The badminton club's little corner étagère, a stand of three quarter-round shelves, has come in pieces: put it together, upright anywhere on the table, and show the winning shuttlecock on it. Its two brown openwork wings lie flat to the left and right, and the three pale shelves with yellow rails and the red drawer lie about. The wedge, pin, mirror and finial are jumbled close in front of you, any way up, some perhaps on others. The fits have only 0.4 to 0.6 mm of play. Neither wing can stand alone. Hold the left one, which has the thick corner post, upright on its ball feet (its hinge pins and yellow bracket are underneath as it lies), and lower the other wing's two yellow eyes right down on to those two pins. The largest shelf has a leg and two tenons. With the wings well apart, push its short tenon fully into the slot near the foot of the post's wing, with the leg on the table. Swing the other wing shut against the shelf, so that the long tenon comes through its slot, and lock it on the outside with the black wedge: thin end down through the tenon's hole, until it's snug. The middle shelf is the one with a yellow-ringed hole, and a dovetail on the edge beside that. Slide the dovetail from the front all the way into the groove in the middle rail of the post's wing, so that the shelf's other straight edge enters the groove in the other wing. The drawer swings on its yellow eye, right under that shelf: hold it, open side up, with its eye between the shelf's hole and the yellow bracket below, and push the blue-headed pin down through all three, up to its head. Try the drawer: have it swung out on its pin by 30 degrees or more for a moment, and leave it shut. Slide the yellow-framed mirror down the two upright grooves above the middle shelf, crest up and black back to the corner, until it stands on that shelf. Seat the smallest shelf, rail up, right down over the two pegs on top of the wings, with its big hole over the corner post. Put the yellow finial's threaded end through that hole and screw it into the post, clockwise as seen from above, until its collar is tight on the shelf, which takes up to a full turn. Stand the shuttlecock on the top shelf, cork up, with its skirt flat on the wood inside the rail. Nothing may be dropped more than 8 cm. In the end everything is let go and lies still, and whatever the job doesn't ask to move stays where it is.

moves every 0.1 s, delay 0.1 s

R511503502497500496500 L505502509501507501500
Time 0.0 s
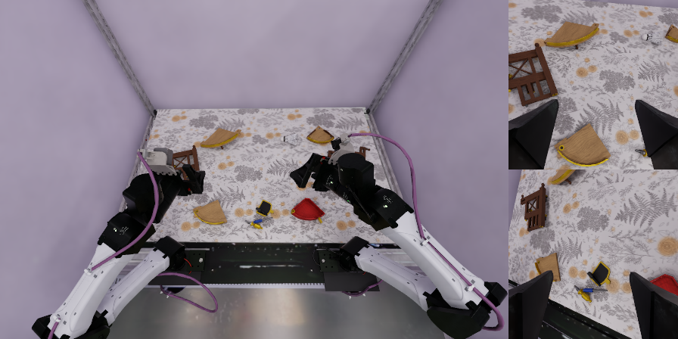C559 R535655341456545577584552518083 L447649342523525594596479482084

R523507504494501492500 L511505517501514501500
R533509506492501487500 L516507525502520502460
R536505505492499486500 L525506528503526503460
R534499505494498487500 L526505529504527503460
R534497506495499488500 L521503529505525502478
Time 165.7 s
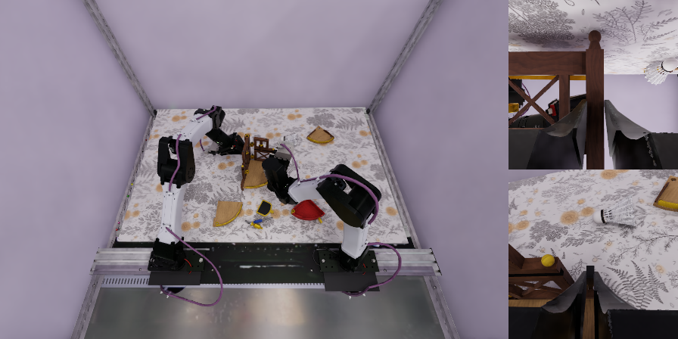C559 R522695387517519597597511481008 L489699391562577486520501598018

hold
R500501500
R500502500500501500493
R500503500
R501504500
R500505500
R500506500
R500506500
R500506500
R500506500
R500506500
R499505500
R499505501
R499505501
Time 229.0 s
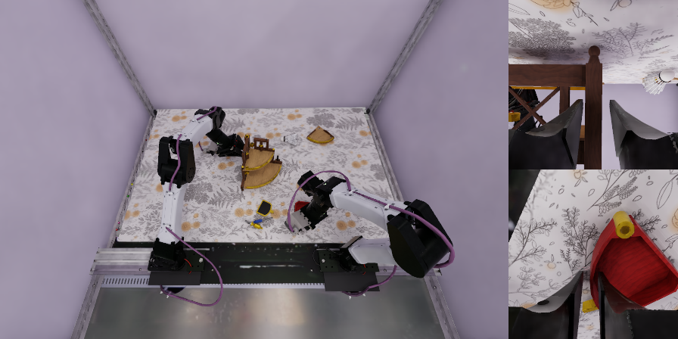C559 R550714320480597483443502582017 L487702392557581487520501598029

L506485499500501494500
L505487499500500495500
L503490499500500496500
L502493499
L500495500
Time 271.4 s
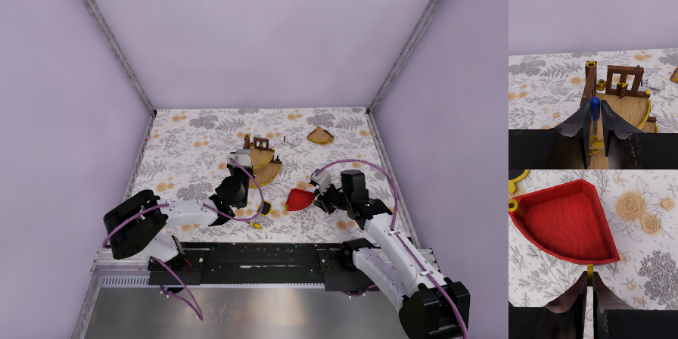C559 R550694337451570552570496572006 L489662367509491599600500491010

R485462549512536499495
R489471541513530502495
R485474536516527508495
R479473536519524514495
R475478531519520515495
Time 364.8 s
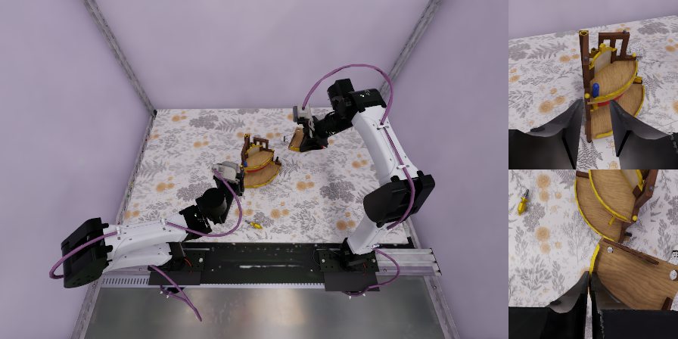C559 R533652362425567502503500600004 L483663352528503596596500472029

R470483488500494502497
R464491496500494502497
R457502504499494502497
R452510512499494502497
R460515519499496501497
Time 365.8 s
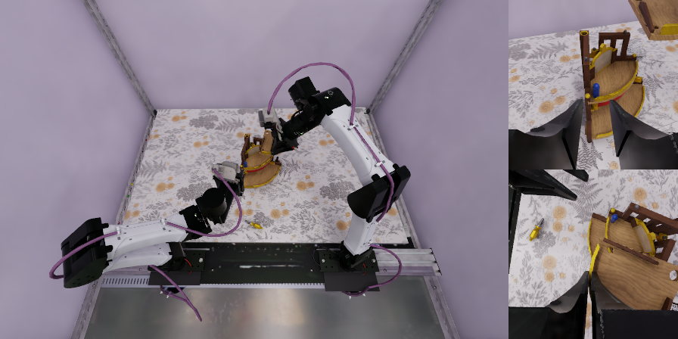C559 R508652359425565489486500599004 L483663352528503596596500472029

R474512518501499501497
R478512516
R481513515
R485513515
R486513515
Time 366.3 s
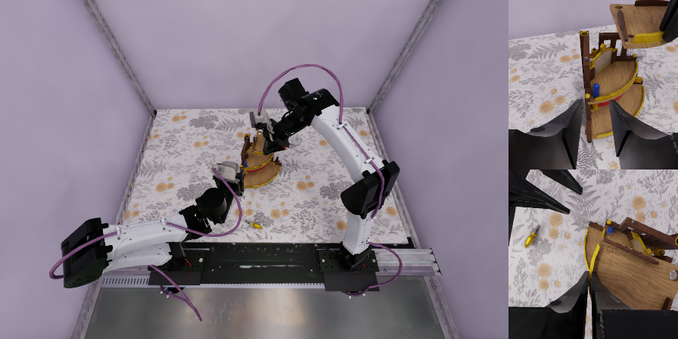C559 R503654361425565488484499599004 L483663352528502596596499472029

R485515514499500500497
R485518513
R485520513
R486517513
R488513512
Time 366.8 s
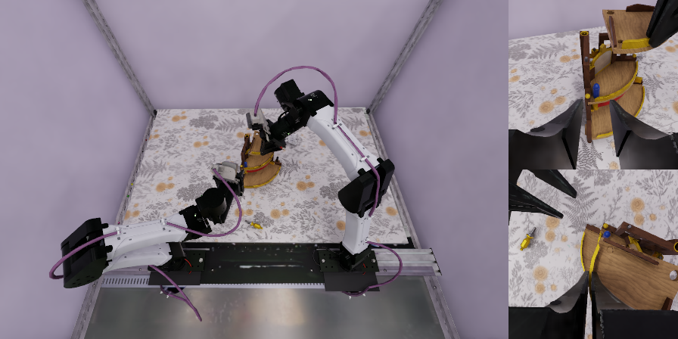C559 R500656362425565487483500599004 L483663352528502596596499472029

R490511511
R491512510
R492512510
R492512510
R492512509
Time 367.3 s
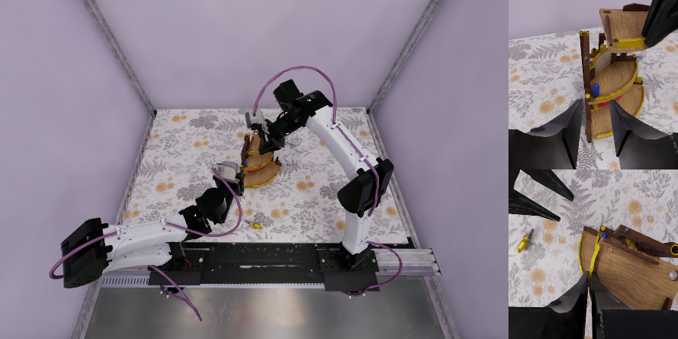C559 R500656363425564488483499599004 L483663352528502596596499472029

R493511509
R495505506
R498497504
R499493501
R500494500
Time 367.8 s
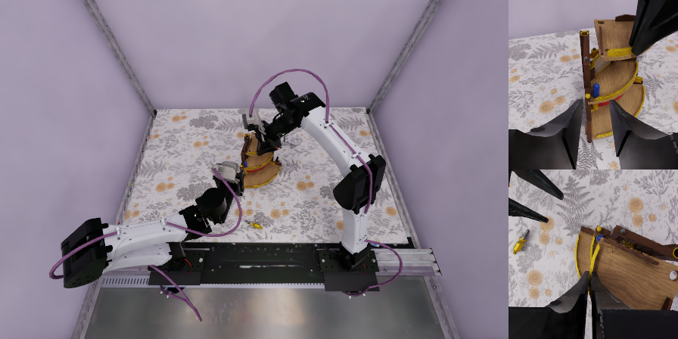C559 R498660365425565487484501599004 L483663352528503596596499472029

R501498499
R501499498
R501499498
R501499498
R501499498
R501499498
R501499498
R501499498
R501499498
R501499498
R501499498
R501499498
R501499498
R501499498
R497500500
R493501502
R490502504
R487503506
R486504509
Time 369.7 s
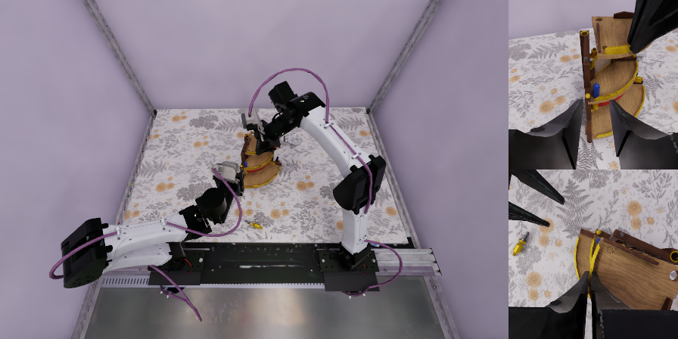C559 R497659365425565487483500599004 L483663352528503596596500472029

R486507511
R488512512
R489515512498500498497
R489515512
R490515511
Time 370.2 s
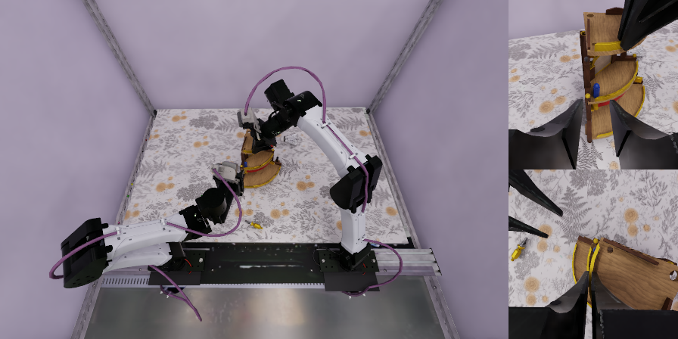C559 R493658366424564487483499598004 L483663352528503596596500472029

R493516508
R496516506498501498497
R497515507498501498497
R497515507498501498497
R497514507
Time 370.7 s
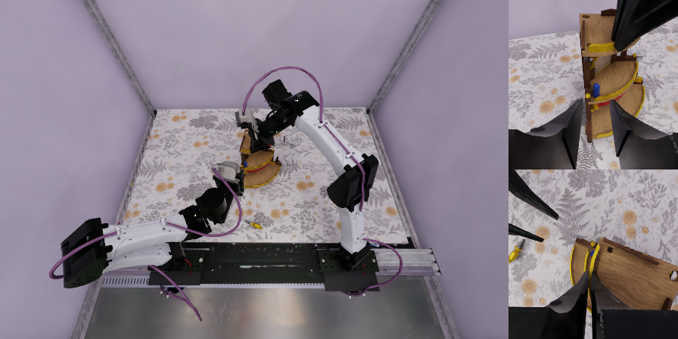C559 R492658366424564487482499598004 L483663352528503596596500472029

R497514507
R497514507
R497514507
R497512506
R498507504
hold
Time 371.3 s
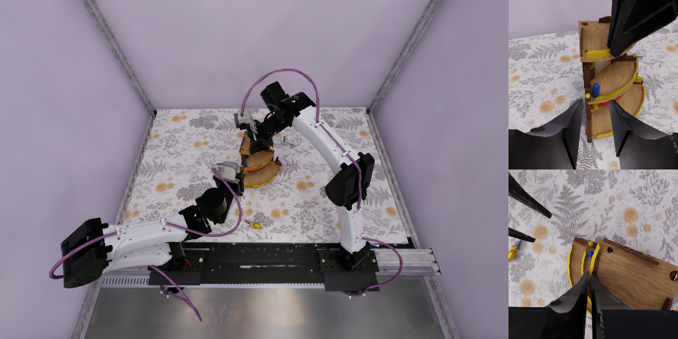C559 R491663368425565486483502599004 L483663352528503596596500472029

R500496500
R500495499
R500495499
R500495499
R500495499
R500495499
R500495499
R500496499
R500495499
R500496499
R500496499
R500496499
R501496499
R501497499
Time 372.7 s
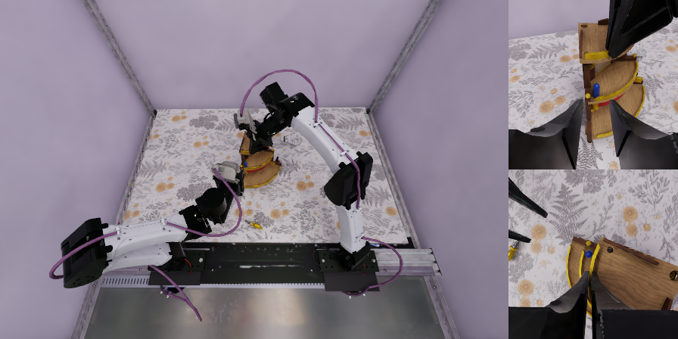C559 R491663368425565487483501599004 L483663352528503596596500472029

R501498498
R501499498
R501499498
R501500499
R500502499
R501504499
R501507499
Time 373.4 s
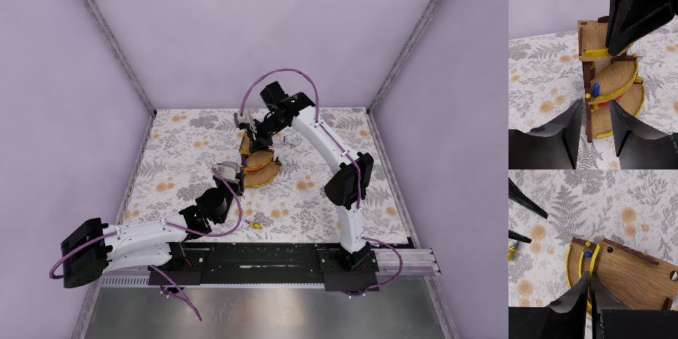C559 R491662368425565487483500599004 L483663352528503596596500472029

R501509499
R500509500
R499507501
R498506502
R498504502
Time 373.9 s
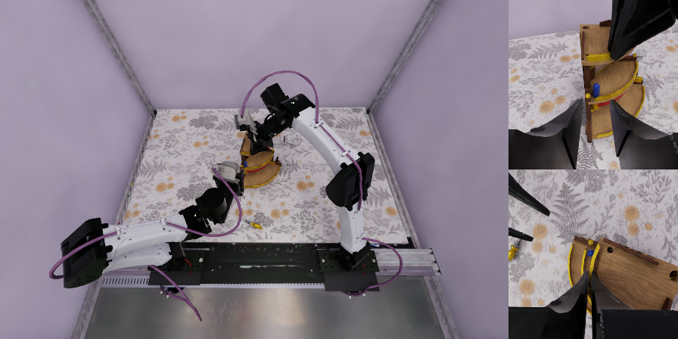C559 R492663367425565487483501599004 L483663352528503596596500472029

R499504502
R499505501
R499505501
R499505501
R499504501
R499504500
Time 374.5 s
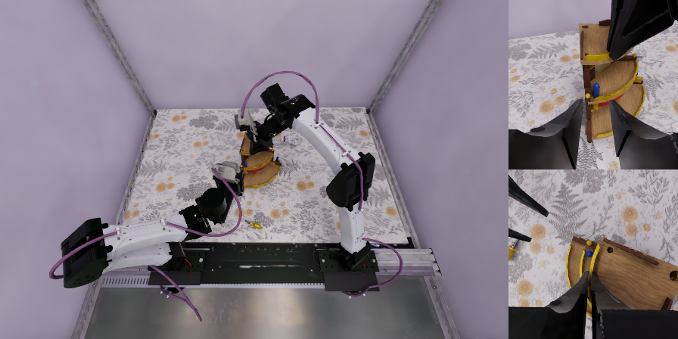C559 R491663368425565487483500599004 L483663352528503596596500472029

R500504500
R500504500
R500502499
R501502499
R501502499
R501502499
R500502499
R501502499
R501502499
hold
R501502499
R501502499
R500502499
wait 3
R500502499
R500503499
R500504499
R500504499
R500504499
R500503499
R500504499
R500503499
R500504499
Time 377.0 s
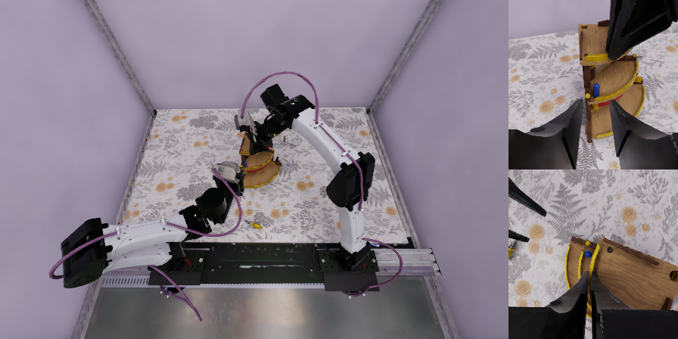C559 R491664368425565487483500599004 L483663352528503596596500472029

R500503499
R500502499
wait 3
R501499501
R502499503
R502499502
R502499502
R502499502
R502499502
R502500503
R502499502
R501499503
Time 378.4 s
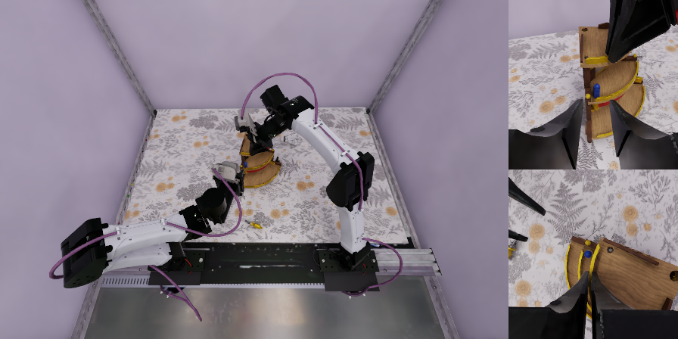C559 R491665368425565487483500599004 L483663352528503596596500472029

R501499502
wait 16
R500500501
R500500501
R500500501
R500500501
R500499501
hold
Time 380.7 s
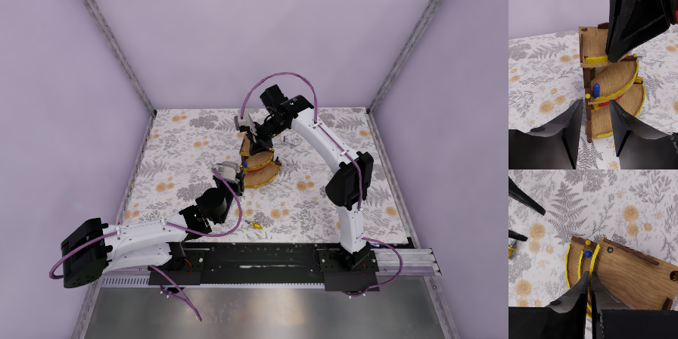C559 R491665368425565486482501598004 L483663352528503596596500472029

hold
hold
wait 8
R500500501500500500514
R500500501500500500512
R500500501500500500510
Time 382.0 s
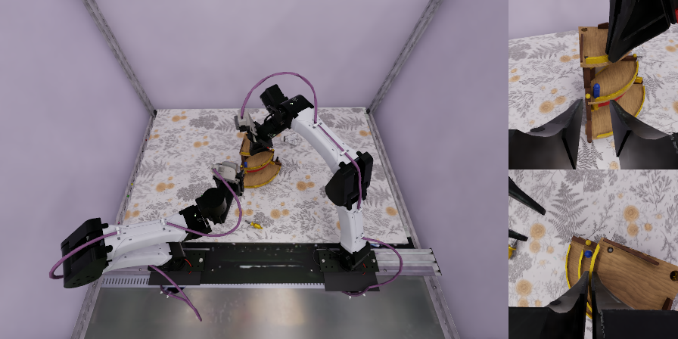C559 R491665368425565485482502598015 L483663352528503596596500472029

R500501503
R500502504
R500502504
R500501504
R500501504
R500501504
R501501504
R501500504
R501500503
R501500503
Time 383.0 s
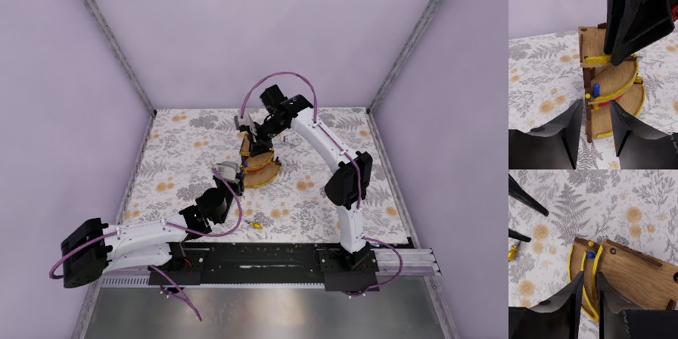C559 R491665368425564485482502598015 L483663352528503596596500472029

R501500503
hold
hold
hold
hold
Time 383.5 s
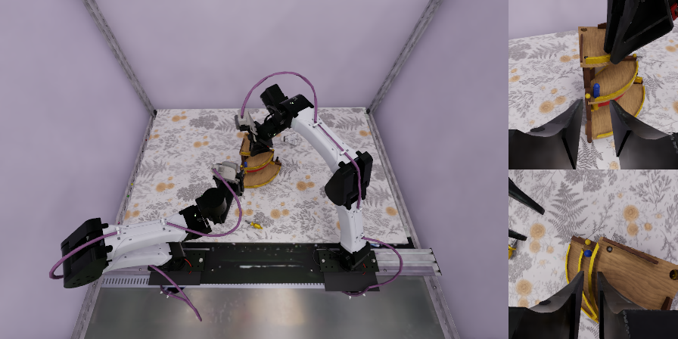C559 R491665368425565486483501598015 L483663352528503596596500472029

hold
R501498499 L494505500494501503500
R503497498 L488510500489501505500
R505495497499500499500 L483515500484502507500
R507494497 L484514500481503507500
R509490496 L481508502478503507500
R511490495497499498500 L476505503475503507500
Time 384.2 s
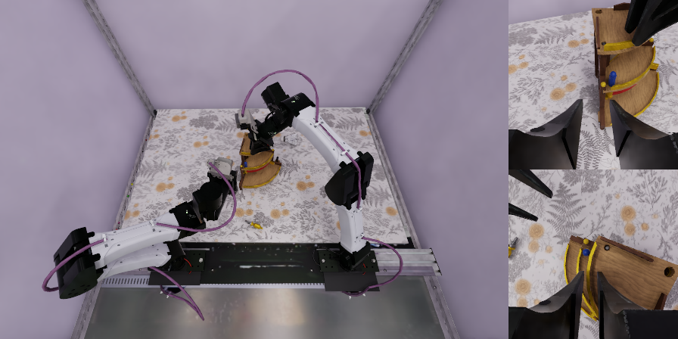C559 R492662369425564487483499599015 L476667353526519595596503473029

R513488494496499497500 L470501503474502507500
R514487493496500497500 L468501500473502506500
R514489484495500496521 L468504496471503507500
R514490475493501494521 L468506494470503506500
R515486467493502493516 L468506494470503506500
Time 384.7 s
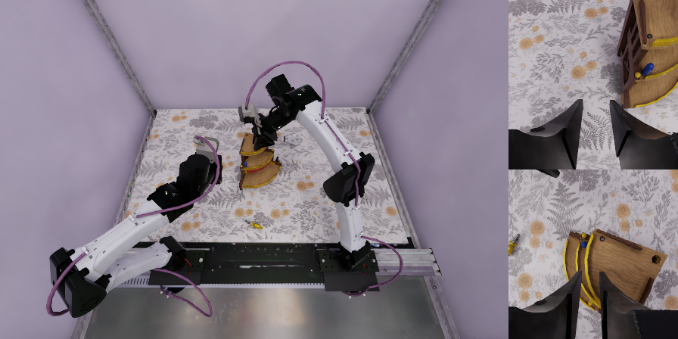C559 R495658369426566487484501599035 L461665358520546587597501477029

R517477461494503492500 L468507493470503506500
R519469455495505492500 L468505493470504506500
R520461447496506491500 L469503493471504506500
R515465454497505494500 L480502492479505504500
R512477455498508492500 L479500494480505504500
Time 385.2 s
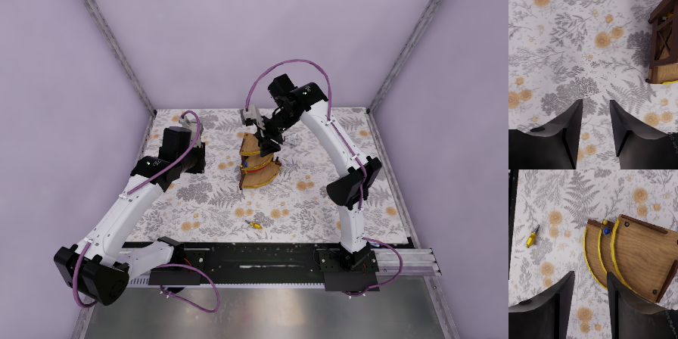C559 R500651359431572488489506599035 L446665360512572568598500482029

R510491458498511491500 L476497497480504504500
R509510456497515488500 L480492504486502503500
R506518457499516489500 L489493504493501501500
R504518465501517491500 L501497497498503500500
R503520470502517492500 L504495497500503499500
